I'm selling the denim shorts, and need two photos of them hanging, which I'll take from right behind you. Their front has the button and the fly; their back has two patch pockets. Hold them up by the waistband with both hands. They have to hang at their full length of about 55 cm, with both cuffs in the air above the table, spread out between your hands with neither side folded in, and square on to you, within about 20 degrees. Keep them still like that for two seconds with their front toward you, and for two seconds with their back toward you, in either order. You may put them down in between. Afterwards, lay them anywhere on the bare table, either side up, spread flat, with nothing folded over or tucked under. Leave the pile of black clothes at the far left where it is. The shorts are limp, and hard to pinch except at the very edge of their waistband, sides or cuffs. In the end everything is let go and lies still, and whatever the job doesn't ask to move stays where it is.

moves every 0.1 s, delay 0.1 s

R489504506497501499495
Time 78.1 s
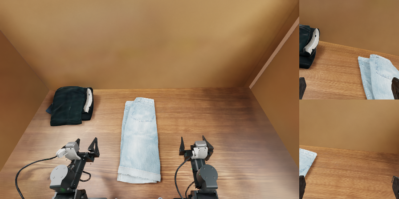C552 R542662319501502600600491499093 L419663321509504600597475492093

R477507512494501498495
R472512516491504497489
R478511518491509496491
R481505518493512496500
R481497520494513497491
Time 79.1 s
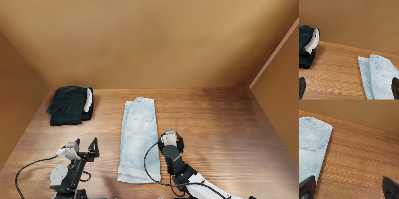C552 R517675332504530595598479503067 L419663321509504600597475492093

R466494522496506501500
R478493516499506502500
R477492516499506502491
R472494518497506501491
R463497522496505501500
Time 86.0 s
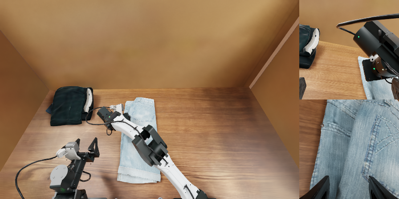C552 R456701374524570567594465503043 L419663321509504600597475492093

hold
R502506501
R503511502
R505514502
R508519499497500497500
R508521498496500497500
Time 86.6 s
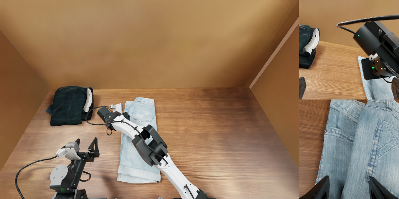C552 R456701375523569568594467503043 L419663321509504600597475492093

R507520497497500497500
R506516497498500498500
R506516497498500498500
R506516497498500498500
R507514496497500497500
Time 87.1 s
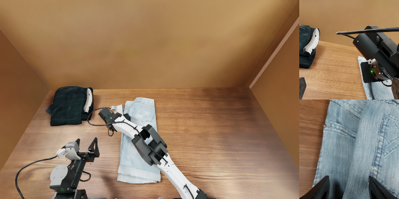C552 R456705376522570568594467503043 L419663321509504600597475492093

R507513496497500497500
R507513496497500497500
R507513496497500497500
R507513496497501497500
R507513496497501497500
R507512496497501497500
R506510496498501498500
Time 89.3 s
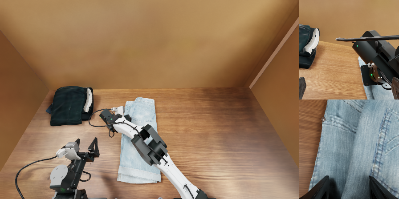C552 R457707375524570567594466503043 L419663321509504600597475492093

hold
R500504500
R500507500
R500510499
R501510499
R501509499
R500509499
R500508499
R500508499
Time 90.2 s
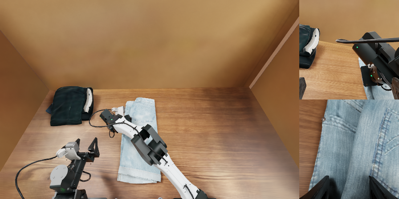C552 R457708375524570567594465503043 L419663321509504600597475492093

R500507499
R500507499
R500507499
R500506499
R500506499
R500506499
R500506499
R500506499
R500506499
R500506499
R500505499
R500505499
R500506499
R500506499498499500460
R500506499498499500460
R496506497497498501482
R493505496497496500491
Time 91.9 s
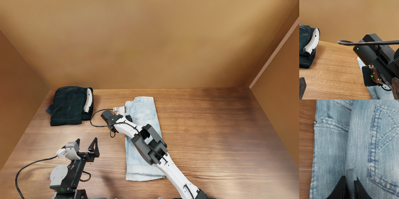C552 R460709376527568568593464499009 L419663321509504600597475492093

R492504495497496500491
R492504495497496500492
R492503495497497501492
R492503496498497501492
R492502497498497501492
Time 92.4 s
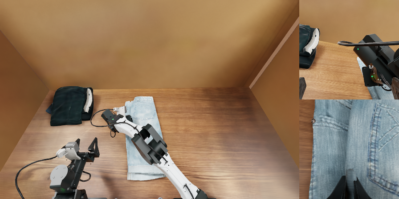C552 R460709376527569568593464500009 L419663321509504600597475492093

R493502497498497501492
R493503497498497501492
R493502497498497501492
R494503496498497501492
R494503496498497501492
R494503496498497501492
R494503496498498501492
R494503496498498501492
R494503497498498501492
R494502497498498501492
R492492496497498505492
R490481496497498510492
R489463495495499518492
R488445493494499526492
R491426493495500533492
R495409496497502536492
R503396501500505537492
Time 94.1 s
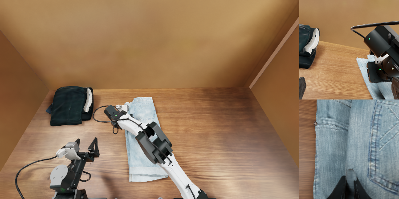C552 R459703372509581558599486505009 L419663321509504600597475492093

R512388505503507537491
R524388507505508537491
R533389508506509536491
R542394510507509536492
R548399510508509536491
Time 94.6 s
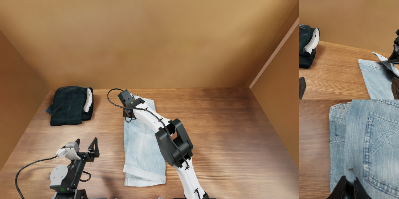C552 R470681372479584549597526497009 L419663321509504600597475492093

R554407508508509535491
R557413506508508534491
R559422504508508533491
R561429502508507533491
R562439499508506532491
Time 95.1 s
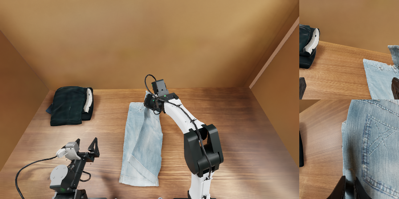C552 R495667375451571551577562487009 L419663321509504600597475492093

R563446498507506532491
R562457497506505531491
R560466497505505530491
R556477497504504530491
R553485498504502530491
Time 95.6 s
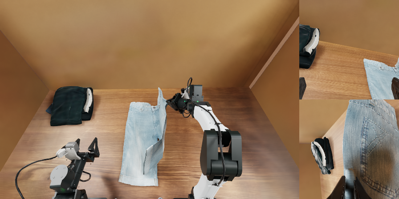C552 R523665375432545558545588484009 L419663321509504600597475492093

R547496500502500531491
R544505499500500531491
R537512499499500530491
R534516500498500529491
R527515500493500527491
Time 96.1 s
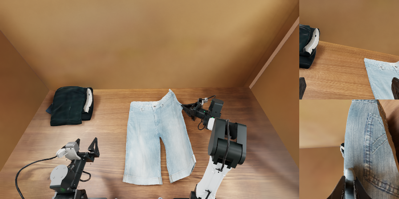C552 R542678375421510560508599494009 L419663321509504600597475492093

R523512501488500525491
R514497504487501519491
R508484507488501513491
R505470511496501506491
R506464513503503501491
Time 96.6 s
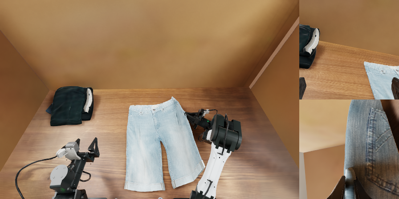C552 R546690371418500557486597479009 L419663321509504600597475492093

R507464515506504499491
R507464516508504499491
R507466515508504498491
R506471512507504498491
R504478508506504498491
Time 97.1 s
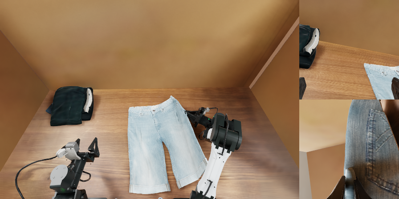C552 R547686373418499557485597480009 L419663321509504600597475492093

R504484507505504498491
R504492506503504499491
R503497505502503499491
R502499503
hold
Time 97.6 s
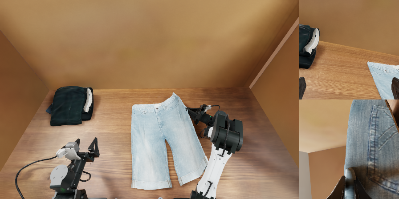C552 R548682374419498559485597483009 L419663321509504600597475492093

hold
hold
hold
hold
hold
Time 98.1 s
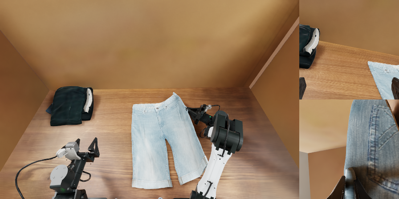C552 R548682374420498559486598484009 L419663321509504600597475492093

hold
hold
R506506500500500496491
R512513501501500491491
R514511499506499488514
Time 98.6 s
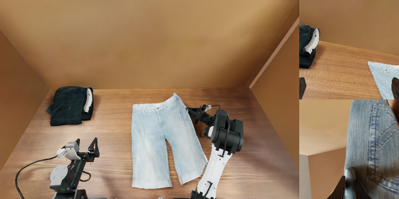C552 R550685376421503561485596476009 L419663321509504600597475492093

R514507496511498486505
R510503496512497489520
R507498496512496492514
R510499496509496492518
R514502495505496492511
